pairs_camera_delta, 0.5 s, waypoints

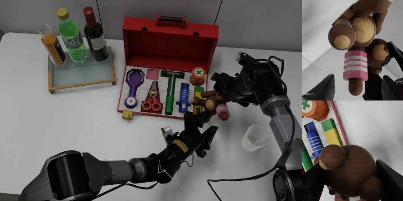R 223 -22 889, -11 14 98, 86 51 2, 54. L 169 58 859, 69 -52 49, -33 -84 -43, 51. Camera 954, 0 -42 -91

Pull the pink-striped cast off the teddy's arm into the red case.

R: position x=+0 y=+0 z=+0 grip=-41 | L: position x=+39 y=-23 z=+24 rotation rx=+0.2 ry=+1.4 rz=+0.1 grip=+1
